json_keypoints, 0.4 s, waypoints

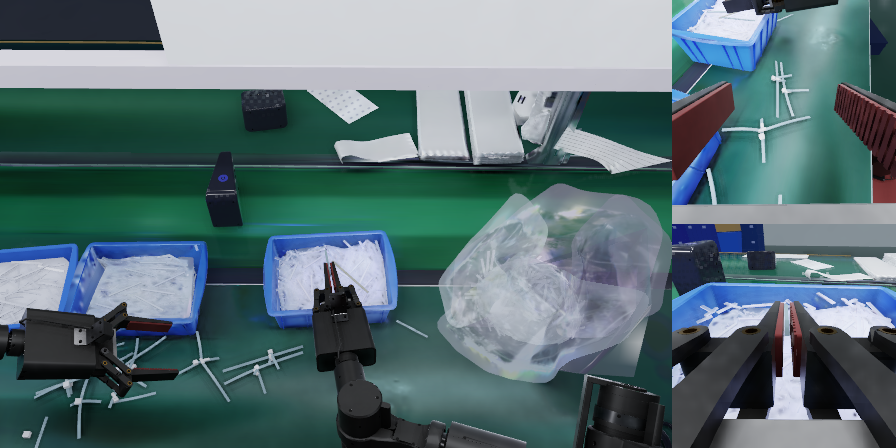R 631 89 85, 95 17 -25, 18 -98 0, 5. L 429 335 142, 27 -78 -57, -94 -33 0, 79. Camera 27 46 973, 63 3 -78, 4 -100 -1
{"right": {"points": [517.1, 67.6, 114.5, 629.2, 100.7, 84.7, 633.7, 76.3, 84.6]}, "left": {"points": [397.4, 428.2, 210.8, 382.4, 318.9, 142.3, 476.3, 351.4, 141.9]}}

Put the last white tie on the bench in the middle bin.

{"right": {"points": [516.8, 68.8, 113.7, 627.8, 107.4, 83.8, 634.3, 72.1, 83.8]}, "left": {"points": [397.5, 428.1, 210.8, 381.7, 318.5, 142.3, 477.3, 351.7, 141.9]}}
